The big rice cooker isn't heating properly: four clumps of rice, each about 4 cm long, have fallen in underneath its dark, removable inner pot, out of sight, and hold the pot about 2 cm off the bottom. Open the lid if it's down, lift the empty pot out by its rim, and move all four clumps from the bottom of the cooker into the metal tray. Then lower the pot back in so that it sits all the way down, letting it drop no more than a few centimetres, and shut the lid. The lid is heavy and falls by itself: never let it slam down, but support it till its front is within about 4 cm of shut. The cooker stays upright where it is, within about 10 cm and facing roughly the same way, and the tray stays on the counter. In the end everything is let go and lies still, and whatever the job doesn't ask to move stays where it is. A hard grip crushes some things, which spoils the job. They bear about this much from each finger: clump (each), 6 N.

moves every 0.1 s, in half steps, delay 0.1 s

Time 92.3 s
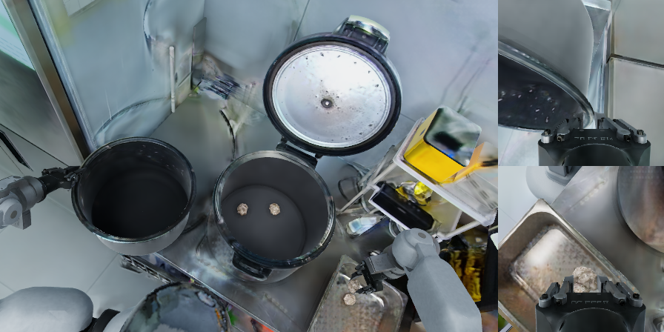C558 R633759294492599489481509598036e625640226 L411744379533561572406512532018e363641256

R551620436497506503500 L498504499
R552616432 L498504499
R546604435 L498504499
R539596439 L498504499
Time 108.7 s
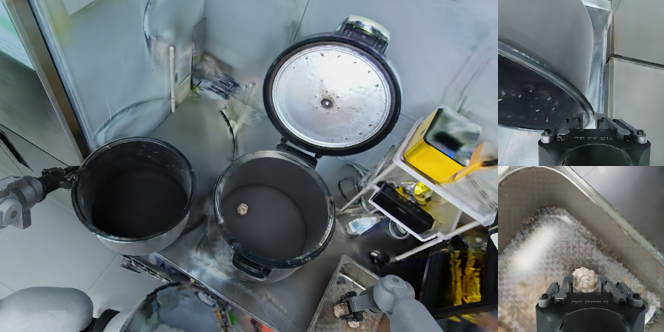C558 R634795284490599498484501599040e632661218 L411744379533561572406512532018e363641256

R498500500500500500510 L498504499
L498504499
L498504499
L498504499
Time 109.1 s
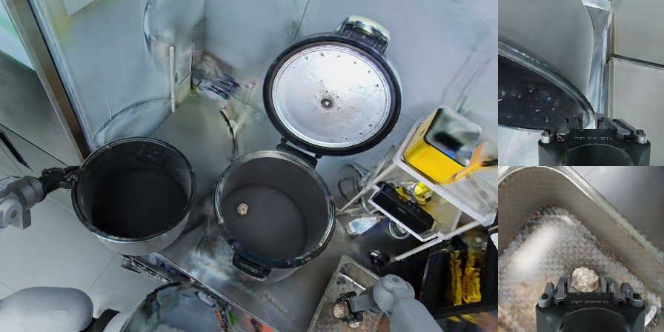C558 R634795284490599498484501599049e632661219 L411744379533561572406512532018e363641256

L498504499
R500490502 L498504499
R502480501 L498504499
R500452508 L498504499
R493428514 L498504499
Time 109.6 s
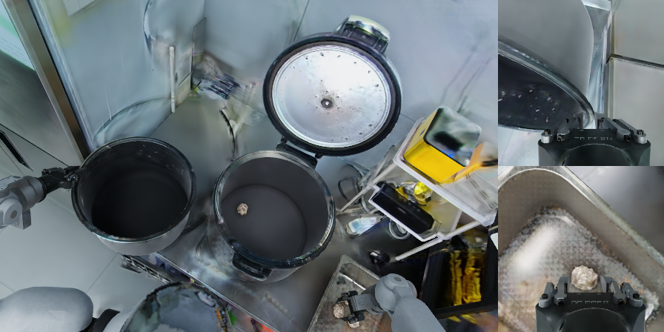C558 R634789285489599498485500599049e630655219 L411744379533561572406512532018e363641256

R486400528500500500506 L498504499
R478384536500500500506 L498504499
R473374552502498500505 L498504499
R472372556502498501500 L498504499
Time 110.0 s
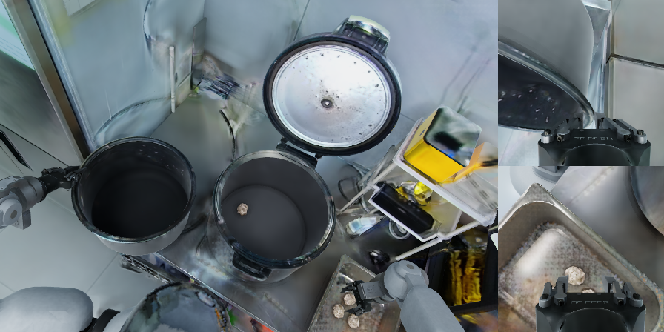C558 R629766292487599497486501599055e626643220 L411744379533561572406512532018e363641256

R472372556e473440515 L498504499
R475372557500500502500e470438522 L498504499
R477372557 L498504499
R477374557500500502500 L498504499
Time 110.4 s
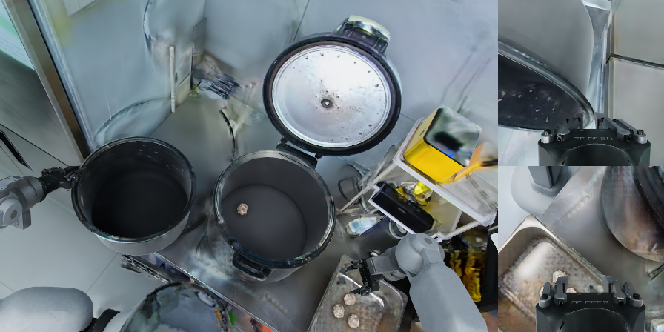C558 R623743302485599498486500599055e621633223 L411744379533561572406512532018e363641256

R473376558 L498504499
R473378558500500500500e451430545 L498504499
R455398562500500500500e442426557 L498504499
R446416565500500500500 L498504499
